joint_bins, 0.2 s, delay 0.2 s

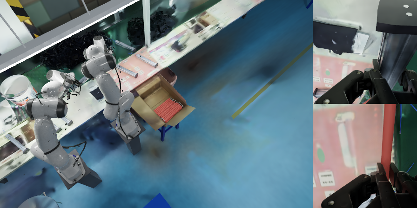R joints 9 18 -29 -123 14 136 66, 525 -456 120, -2 3 -100, 99 -11 -2, 14. L joints 115 -25 -152 -116 -61 147 86, 506 -171 136, 9 -46 -88, 98 19 0, 32. Camera -677 -28 1675, 34 -30 -89, -64 -76 1

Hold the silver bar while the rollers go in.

128 126 128 125 127 129 128 0 128 128 128 128 128 128 128 1
